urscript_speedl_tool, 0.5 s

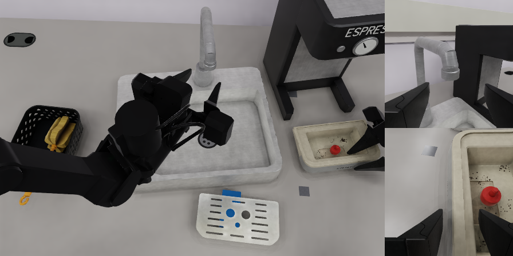R 374 676 326, -70 71 -10, -13 1 99, 40. L 16 459 377, 52 2 85, 85 0 -52, 60. Camera 710, 0 85 52, 100 0 0

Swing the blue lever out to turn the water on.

speedl(in_tool([0.002, 0.002, -0.001, 0.00, 0.00, -0.01]), a=5) # right
rq_move(255) # right
speedl(in_tool([0.000, -0.003, -0.002, 0.02, -0.02, 0.01]), a=5) # left
rq_move(63) # left
